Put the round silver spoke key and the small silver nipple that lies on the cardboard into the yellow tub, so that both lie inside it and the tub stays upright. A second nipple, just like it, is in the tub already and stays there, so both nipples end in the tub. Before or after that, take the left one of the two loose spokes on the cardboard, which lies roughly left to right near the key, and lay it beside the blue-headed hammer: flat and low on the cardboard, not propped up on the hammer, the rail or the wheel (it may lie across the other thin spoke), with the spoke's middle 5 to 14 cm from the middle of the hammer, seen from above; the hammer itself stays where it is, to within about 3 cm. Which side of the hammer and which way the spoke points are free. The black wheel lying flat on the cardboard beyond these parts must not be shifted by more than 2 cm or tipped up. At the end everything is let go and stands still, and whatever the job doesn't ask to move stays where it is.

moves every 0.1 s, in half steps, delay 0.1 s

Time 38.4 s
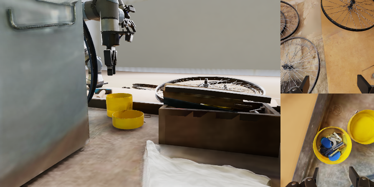C510 R471515460500600501493501400059 L488449650542587474448500415088

R498496501
hold
hold
hold
hold
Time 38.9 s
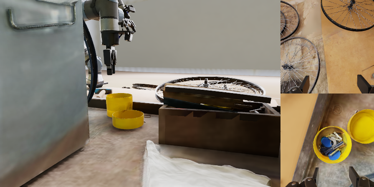C510 R470515461500600501493501400059 L488449650542587474448500415088

hold
hold
hold
hold
hold
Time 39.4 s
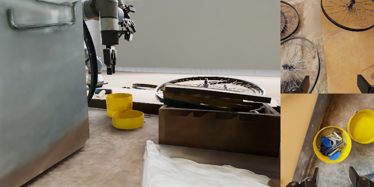C510 R470514460500600501493501400059 L488449650542587474448500415088

hold
hold
hold
hold
hold
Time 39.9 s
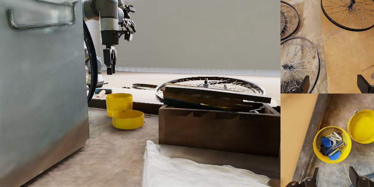C510 R470514460500600501493501400059 L488449650542587474448500415088

done
